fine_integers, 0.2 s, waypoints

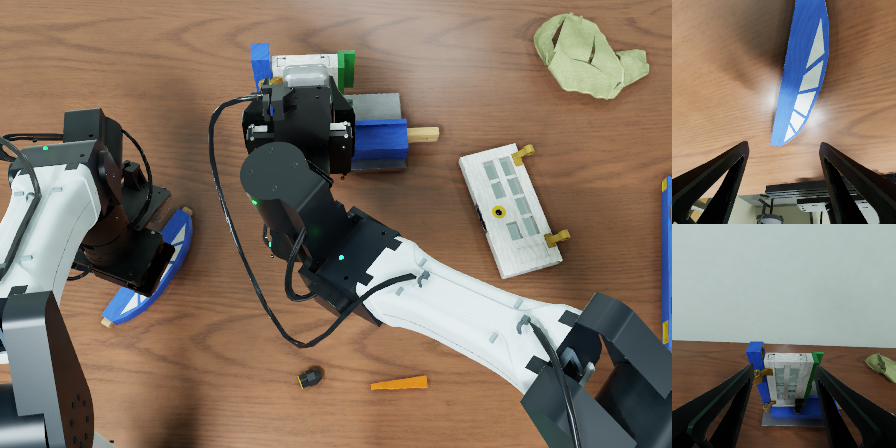R 422 76 256, 99 4 -17, 4 -100 -1, 61. L 270 297 75, -11 7 -99, -34 -94 -3, 71. Camera 34 36 901, 34 0 -94, 0 -100 0
42180,7574,25624,-23748,-304,-20041,6120,27015,29668,7458,-30356,5367,1913,7086

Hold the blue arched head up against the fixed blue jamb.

42178,7573,25622,-23739,-298,-20044,6102,27489,29320,7473,-29673,6448,3109,7080
